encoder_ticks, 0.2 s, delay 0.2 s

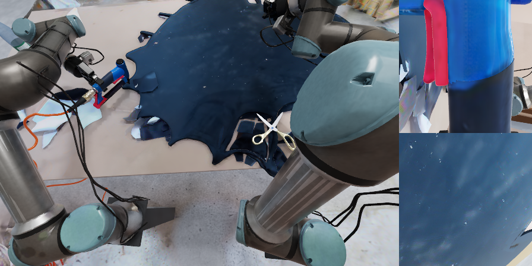R joints 78 -68 95 -160 -63 20, 780 -216 285, 69 31 -65, 14 83 54, 0. L joints 110 -35 52 -35 -128 -106, 528 465 147, -50 -83 -24, -4 -25 97, 48. Camera 70 -23 741, 39 7 -92, 7 -100 -5
2931,1276,3131,227,1330,2275,0,3301,1649,2644,1651,597,837,48

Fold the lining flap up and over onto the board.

2931,1276,3131,227,1330,2275,0,3090,1511,2892,1556,715,877,8
